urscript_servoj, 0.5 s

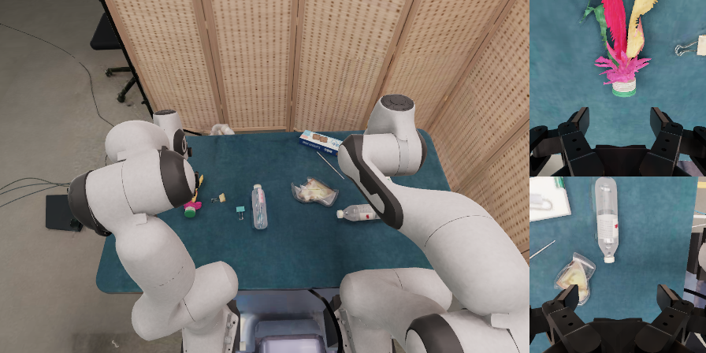R joints 1 -40 0 -153 -1 112 45, 332 -247 316, 0 -2 -100, -100 -2 0, 85. L joints 25 11 -13 -130 8 119 -40, 418 362 122, -38 1 -92, 3 -100 -2, 66. Camera -162 48 1128, 54 1 -84, -2 -100 -2
servoj([0.0112, -0.7048, 0.0047, -2.6639, -0.0135, 1.9585, 0.7829]) # right
rq_move(0) # right
servoj([0.4382, 0.1958, -0.2201, -2.2750, 0.1482, 2.0805, -0.7060]) # left
rq_move(58) # left

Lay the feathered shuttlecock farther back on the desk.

servoj([0.4391, 0.1881, -0.2211, -2.2843, 0.1220, 2.0684, -0.6935]) # left
